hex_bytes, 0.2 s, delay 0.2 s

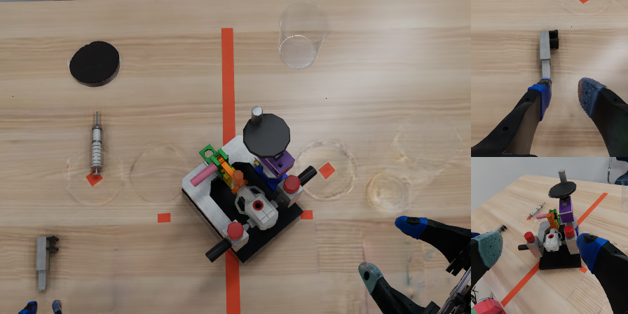R 157 573 86, -75 18 64, 66 32 68, 69. L -259 764 32, -5 46 88, 100 4 3, 24. Camera 816, 0 95 30, 100 0 0

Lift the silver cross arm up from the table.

80080080080080080041C7E07F681C8027EB7DABD8
